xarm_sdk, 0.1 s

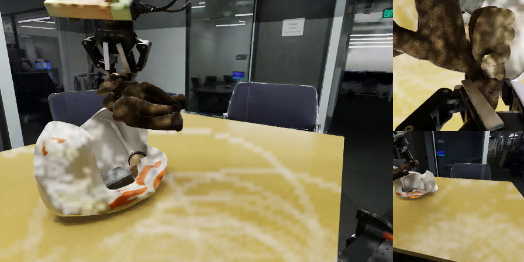R 557 377 237, 29 -20 -94, 65 76 4, 33. Camera 21 543 275, 80 -54 -26, -55 -83 3
arm.set_servo_cartesian([557.3, 377.0, 237.4, 177.5, 20.2, 138.5])
arm.set_gripper_position(335)

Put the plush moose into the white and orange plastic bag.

arm.set_servo_cartesian([568.1, 371.2, 243.5, 178.6, 20.8, 138.0])
arm.set_gripper_position(0)
